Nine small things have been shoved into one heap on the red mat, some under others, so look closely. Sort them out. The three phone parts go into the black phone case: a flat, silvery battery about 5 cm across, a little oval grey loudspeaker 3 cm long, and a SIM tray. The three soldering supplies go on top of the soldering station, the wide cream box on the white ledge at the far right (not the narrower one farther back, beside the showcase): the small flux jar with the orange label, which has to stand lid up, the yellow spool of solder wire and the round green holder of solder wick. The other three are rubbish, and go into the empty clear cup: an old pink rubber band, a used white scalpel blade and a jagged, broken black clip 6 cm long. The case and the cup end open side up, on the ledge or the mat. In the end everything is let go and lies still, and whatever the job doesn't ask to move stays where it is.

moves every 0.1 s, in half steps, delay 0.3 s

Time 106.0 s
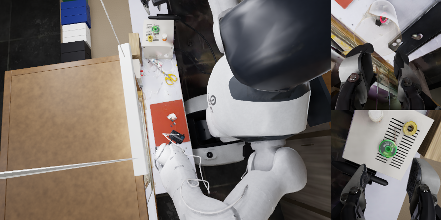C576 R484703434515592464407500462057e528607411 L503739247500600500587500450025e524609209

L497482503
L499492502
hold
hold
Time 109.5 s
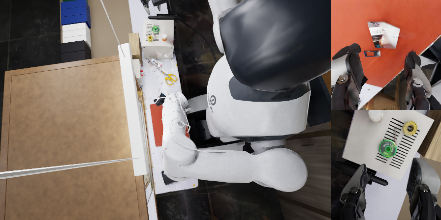C576 R484703434515592464407500462057e528607411 L511764306500600500578500562054e509646248

L500530500
L502530501
L502520501e503502521
L503516500e505496522
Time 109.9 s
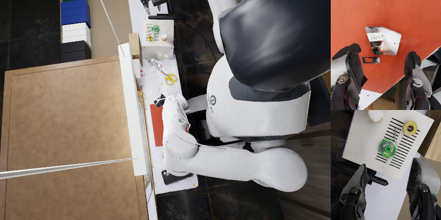C576 R484703434515592464407500462057e528607411 L511768306499600500578501562054e510647252

L496514499
L494512498
L500508500
L502504501500500500460
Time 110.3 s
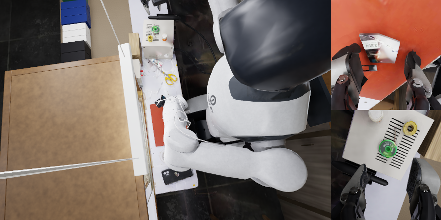C576 R484703434515592464407500462057e528607411 L512772306500600500578500562054e511648255

L502502501500500500460
L500500500500500500460
L500500500500500500460
L500500500500500500460
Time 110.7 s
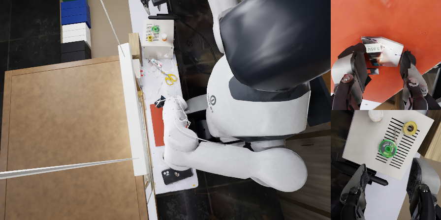C576 R484703434515592464407500462057e528607411 L511774306500600500578500562042e511649256

L500488500
L500476500
L497468500e497466503
L496468499e499464502
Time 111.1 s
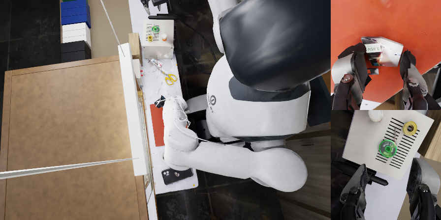C576 R484703434515592464407500462057e528607411 L511774306500600500578500562042e511649256

L496468499
L499478502
L497476500
L498472499
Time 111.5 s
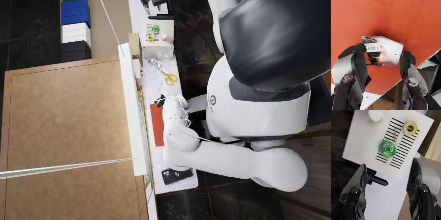C576 R484703434515592464407500462057e528607411 L511768306500600500578500562042e510644256

L497468497
L497468497
L497466500
L497476500
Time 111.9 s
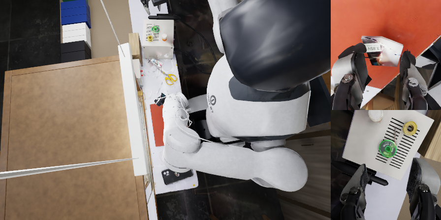C576 R484703434515592464407500462057e528607411 L511763306500600500579500562042e510640255

L496488499
L497496497
hold
hold
